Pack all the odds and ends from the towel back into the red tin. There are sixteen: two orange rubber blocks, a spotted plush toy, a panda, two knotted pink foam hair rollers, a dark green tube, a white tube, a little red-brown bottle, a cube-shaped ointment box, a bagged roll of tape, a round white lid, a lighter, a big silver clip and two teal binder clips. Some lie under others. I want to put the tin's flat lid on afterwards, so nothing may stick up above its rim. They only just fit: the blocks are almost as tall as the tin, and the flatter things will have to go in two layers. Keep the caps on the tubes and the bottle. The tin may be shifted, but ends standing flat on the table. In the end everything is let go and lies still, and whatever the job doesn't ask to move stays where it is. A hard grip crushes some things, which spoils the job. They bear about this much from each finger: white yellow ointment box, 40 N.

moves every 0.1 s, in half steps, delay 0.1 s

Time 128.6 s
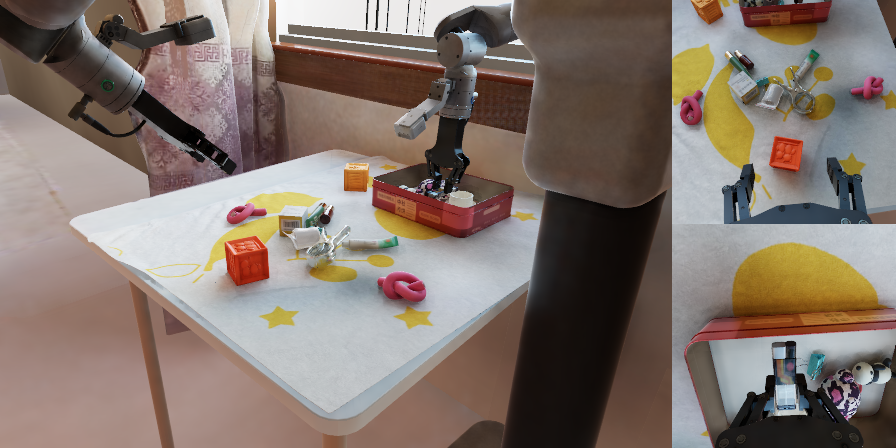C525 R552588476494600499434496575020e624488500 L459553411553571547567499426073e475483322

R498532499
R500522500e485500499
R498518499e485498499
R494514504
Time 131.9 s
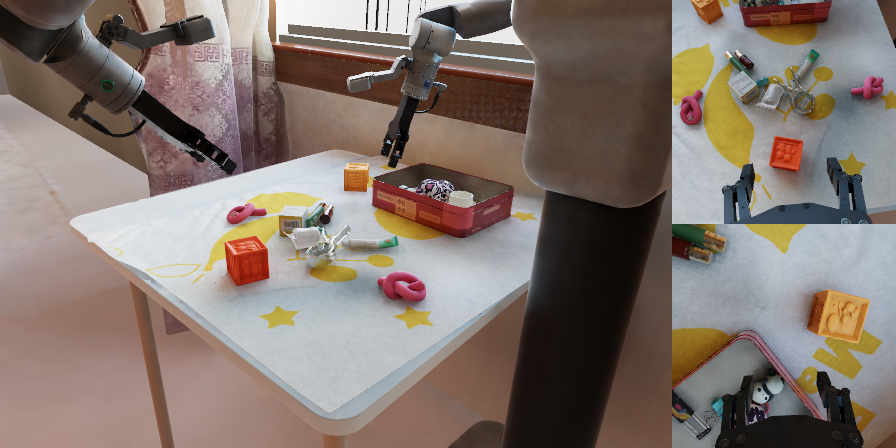C525 R526580509469595504489493599064e622491500 L459553411553571547567499426073e475483322

R470504547495522509500
R481502525496512505500
R486502518496510505500
R483502520496510507500
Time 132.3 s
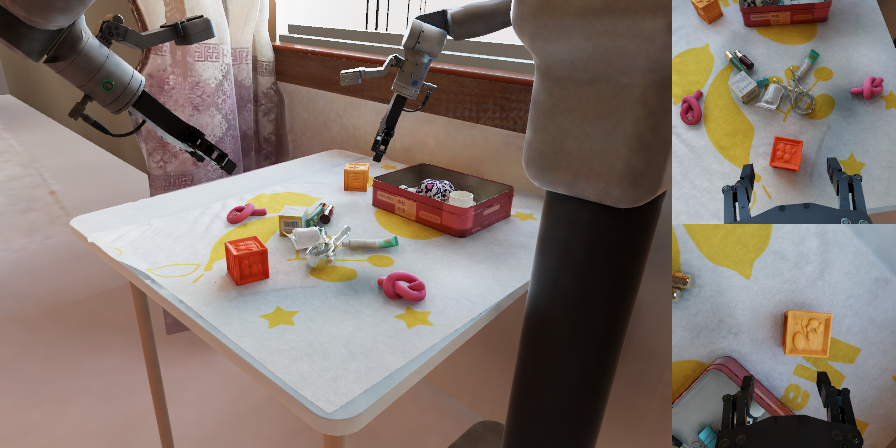C525 R520579517464593505502495600064e619493499 L459553411553571547567499426073e475483322

R484504522496510505500e487494500
R488504517497508503500e485492501
R491500520499506502500
R491498516497506503500
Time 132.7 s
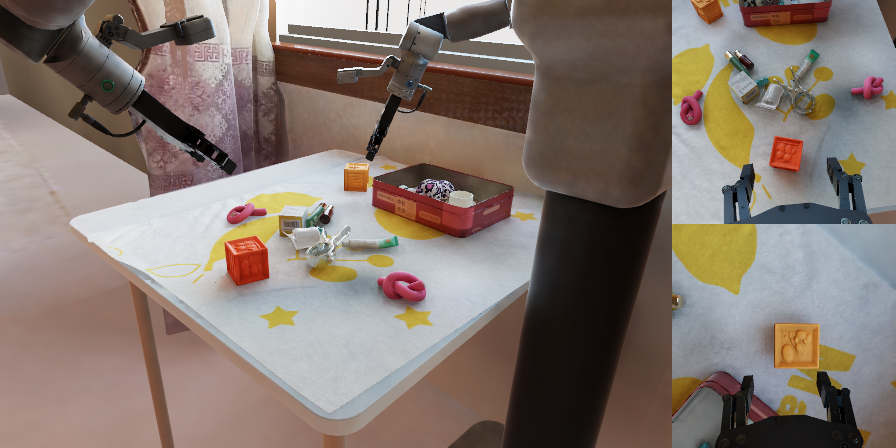C525 R517580520462592505509498600064e617493499 L459553411553571547567499426073e475483322

R490498511497506503500
R490498511499506504500
R492502512499506502500
R496504507
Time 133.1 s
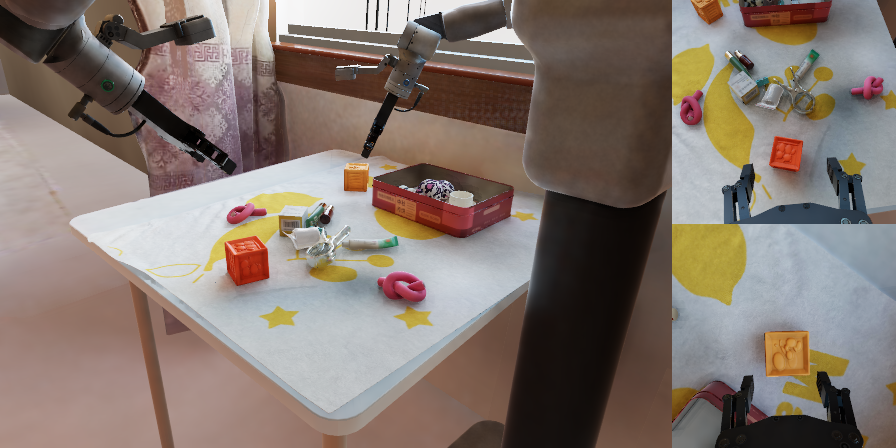C525 R516579523460591506513499599064e615493499 L459553411553571547567499426073e475483322

hold
hold
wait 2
R494520500
R487534502
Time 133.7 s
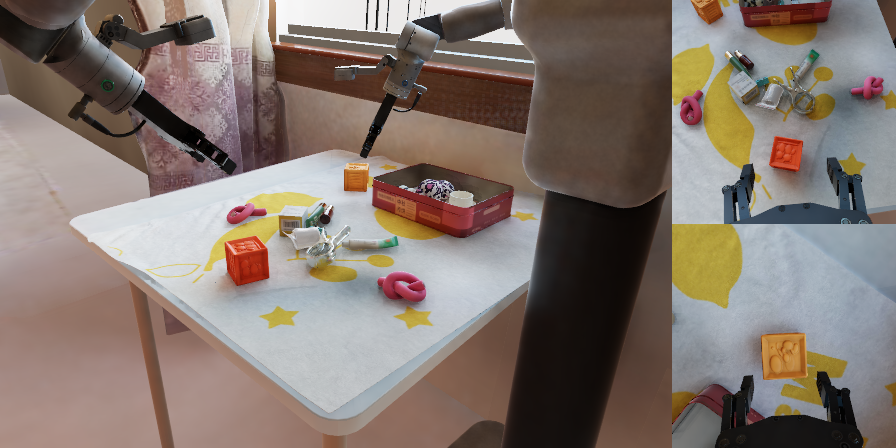C525 R515580524460591506514500599064e614494498 L459553411553571547567499426073e475483322

R489538501
R494526500
R496522501
R493520502
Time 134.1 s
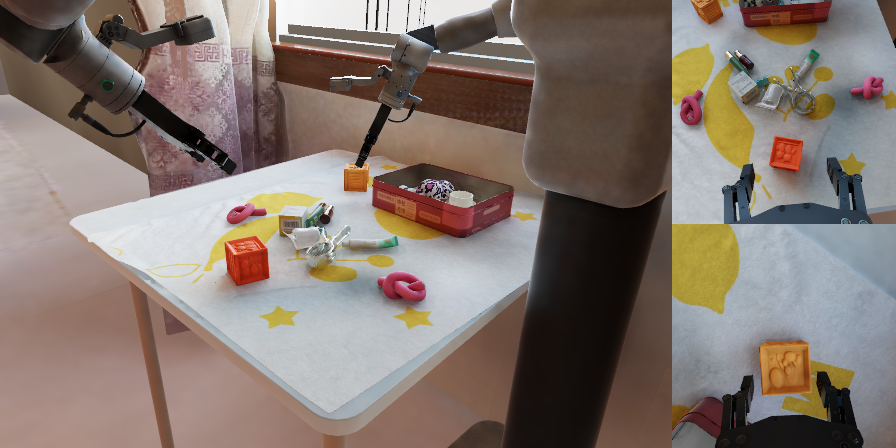C525 R512586524460591506514500599064e610496497 L459553411553571547567499426073e475483322

R496520501
R496516501
R496516501
R496516501
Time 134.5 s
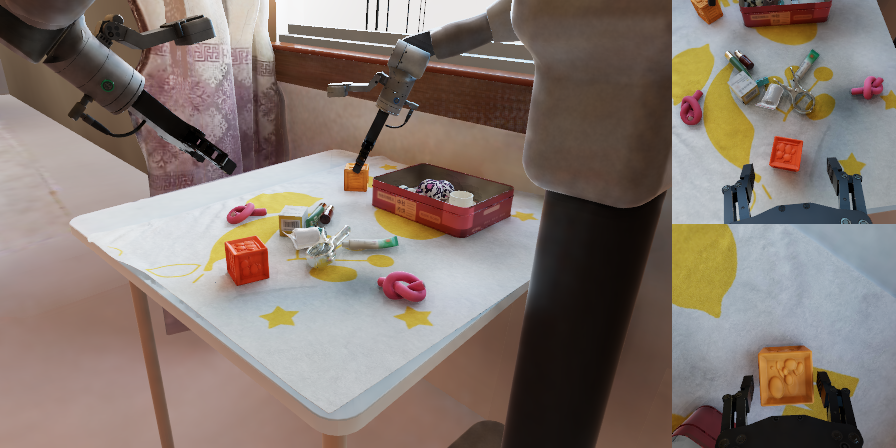C525 R511589524460591506514500599064e608497496 L459553411553571547567499426073e475483322

R498514499
R500508500500500500492
R500506500500500500492
R500504500500500500484
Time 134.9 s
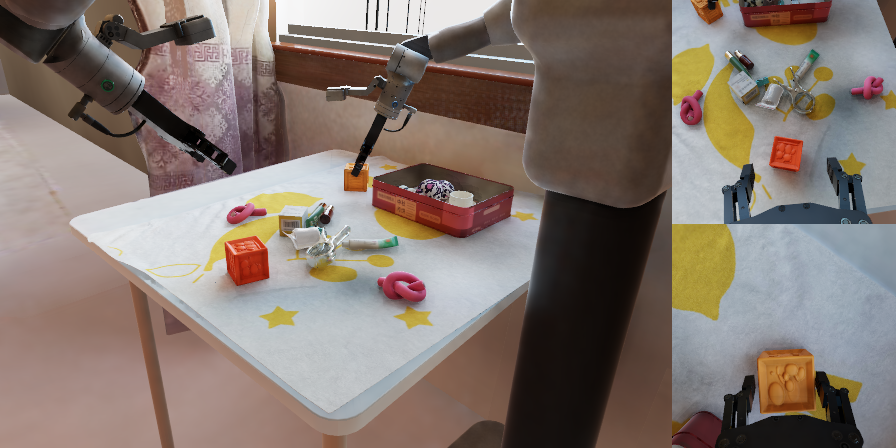C525 R510591524460591506514500599057e606498495 L459553411553571547567499426073e475483322

R500502500500498500484
R500502500500498500484
R500500500500500500485
R500500500500500500486
